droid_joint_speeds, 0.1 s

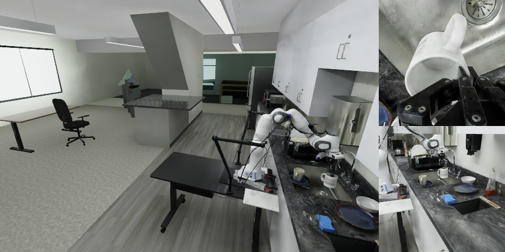R joints -3 10 0 -124 -9 144 30, 601 -37 253, 17 -10 -98, 44 90 -1, 7. Camera -16 -1718 1137, -34 88 -32, 93 36 0

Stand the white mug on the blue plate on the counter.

[0.01, 0.00, -0.01, -0.01, 0.00, 0.02, -0.04, 0.99]
